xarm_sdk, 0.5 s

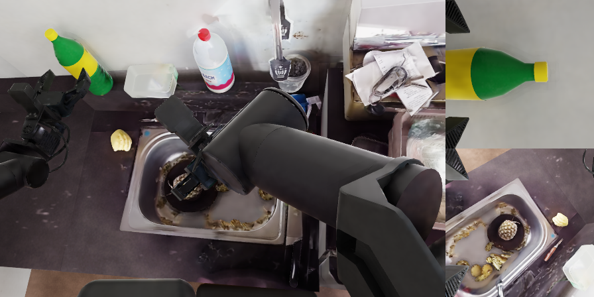R 361 7 407, 17 42 -89, 78 -61 -14, 103. L 696 450 319, 98 0 -19, 0 -100 1, 103. Camera 146 -199 1115, 34 20 -92, 7 -98 -19
right.set_servo_cartesian([360.6, 6.9, 406.7, -171.0, -25.2, 47.8])
right.set_gripper_position(850)
left.set_servo_cartesian([695.9, 450.2, 318.8, 178.3, -79.0, 1.7])
left.set_gripper_position(850)

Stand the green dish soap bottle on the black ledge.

finish()
